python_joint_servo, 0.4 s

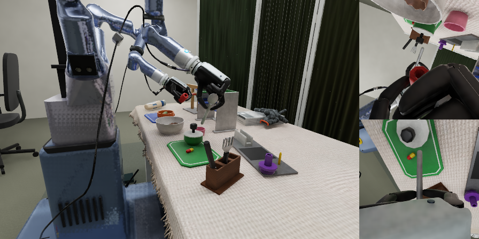R joints 121 -77 -16 -111 70 62 -52, 351 -248 150, -30 -27 -92, 94 -27 -23, 9, tips -11 81 128, -9 114 134, -16 85 83, -34 84 78, -53 89 76. L joints -68 -87 -4 -118 18 71 -10, 345 15 140, -5 -97 -24, 94 4 -34, 24, tips 20 71 127, 24 119 133, 23 85 77, 39 86 69, 57 92 62. Camera 102 -782 286, 27 92 -28, 96 -28 0
right.servo_j([2.107, -1.351, -0.274, -1.944, 1.224, 1.087, -0.899])
right.gripper.move(0.009)
right.move_thumb(-0.011, 0.081, 0.128)
right.move_index(-0.009, 0.114, 0.134)
right.move_middle(-0.016, 0.085, 0.083)
right.move_ring(-0.034, 0.084, 0.078)
right.move_little(-0.053, 0.089, 0.076)
left.servo_j([-1.190, -1.519, -0.076, -2.054, 0.309, 1.243, -0.182])
left.gripper.move(0.024)
left.move_thumb(0.020, 0.071, 0.127)
left.move_index(0.024, 0.119, 0.133)
left.move_middle(0.023, 0.085, 0.077)
left.move_ring(0.039, 0.086, 0.069)
left.move_little(0.057, 0.092, 0.062)

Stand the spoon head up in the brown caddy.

right.servo_j([2.076, -1.490, -0.358, -1.869, 1.256, 1.173, -0.941])
right.gripper.move(0.000)
left.servo_j([-1.190, -1.519, -0.076, -2.054, 0.311, 1.243, -0.183])
left.gripper.move(0.001)
